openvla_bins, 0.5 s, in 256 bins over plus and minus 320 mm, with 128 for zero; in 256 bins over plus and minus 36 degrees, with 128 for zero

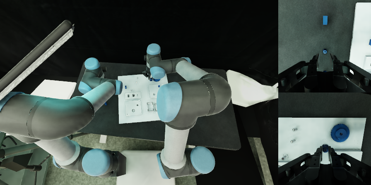R 88 -108 1090, 2 46 89, 100 -9 2, 14. L -248 -23 1064, 2 46 89, 100 -8 2, 27. Camera 1001, -2 -46 -89

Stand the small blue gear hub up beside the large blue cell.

204 138 125 128 128 128 1 128 128 128 128 128 128 82
